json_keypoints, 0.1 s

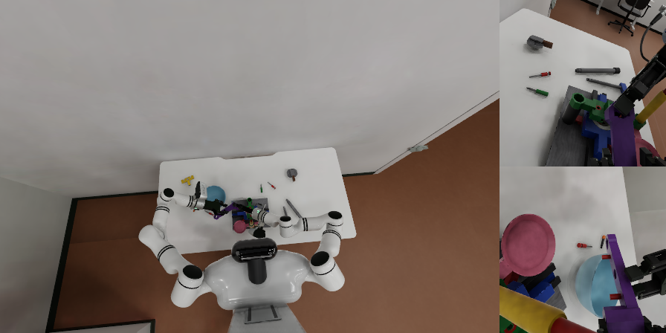R 314 65 188, 45 65 -62, 23 58 78, 40. L 309 138 175, -14 -77 -62, -93 -11 35, 37. Camera 74 11 1396, 36 -2 -93, -10 -100 -1
{"right": {"points": [259.9, -12.5, 262.1, 306.8, 47.9, 164.9, 320.5, 82.8, 211.6]}, "left": {"points": [326.1, 230.2, 249.3, 282.2, 134.8, 184.5, 335.5, 141.0, 164.6]}}

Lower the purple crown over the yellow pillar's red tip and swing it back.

{"right": {"points": [259.9, -12.5, 262.0, 311.4, 59.5, 180.4, 315.9, 71.2, 196.0]}, "left": {"points": [324.5, 223.7, 244.0, 279.8, 128.2, 179.7, 334.2, 134.4, 159.3]}}
